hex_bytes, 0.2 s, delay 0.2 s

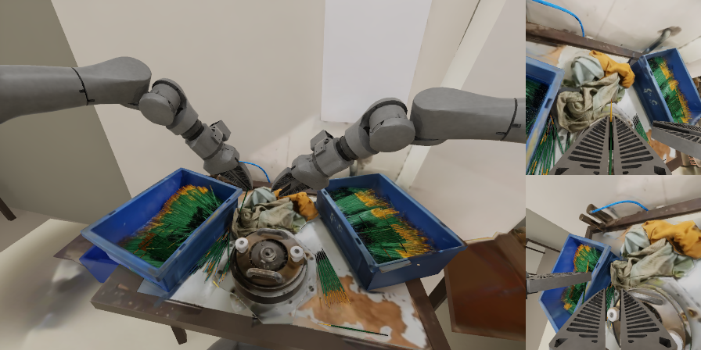R 52 373 512, -54 75 39, 83 56 7, 23. L -39 385 553, 51 82 24, 85 -45 -27, 4. Base. Camera 636, 1 53 85, 100 -2 0

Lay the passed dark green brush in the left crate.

7FF7FE7EF800800800CBC7816E37B086779E867FFD800800800
